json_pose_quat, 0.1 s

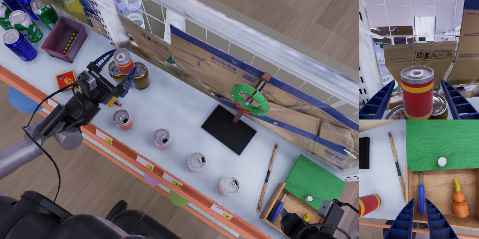R 321 -275 67, 36 23 -90, -6 -96 -26, 20. L 454 359 134, 97 -17 17, -17 -99 0, 84. Camera 201 4 843, 25 15 -96, 52 -85 0
{"right": {"position": [0.321, -0.275, 0.067], "rotation": [0.126, -0.974, 0.052, -0.180], "gripper": 0.020}, "left": {"position": [0.454, 0.359, 0.134], "rotation": [0.066, 0.642, -0.056, 0.762], "gripper": 0.084}}

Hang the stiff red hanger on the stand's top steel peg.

{"left": {"position": [0.444, 0.362, 0.136], "rotation": [0.057, 0.638, -0.066, 0.765], "gripper": 0.085}}
